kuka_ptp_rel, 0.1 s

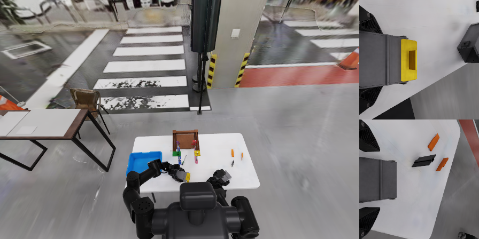R joints 12 -13 21 -104 -43 0 -80, 364 -321 63, 40 -69 -61, -86 -51 0, 88. L joints -52 36 -89 -66 23 -11 -49, 383 42 23, -18 -69 -71, -96 27 -1, 72. Camera -84 47 1376, 65 1 -76, -2 -100 -3

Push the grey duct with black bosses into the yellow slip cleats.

R: PTP_REL {A1 -0.37, A2 0.15, A3 -0.20, A4 1.39, A5 -0.04, A6 -0.57, A7 0.86}
R: GRIP(89.0)
L: GRIP(31.5)
